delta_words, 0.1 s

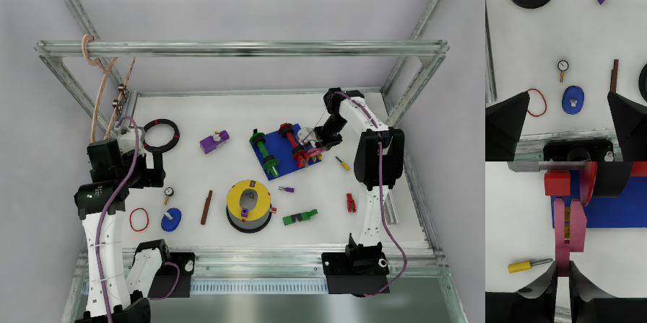R 276 892 577, -24 97 -9, -35 -1 94, 13. L -300 698 381, 5 67 74, 100 0 -7, 89. Camera 969, -3 86 51, 100 4 0

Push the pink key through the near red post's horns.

R right 1 down 3 near 2 tipright 1 close 13 L right 0 open 1
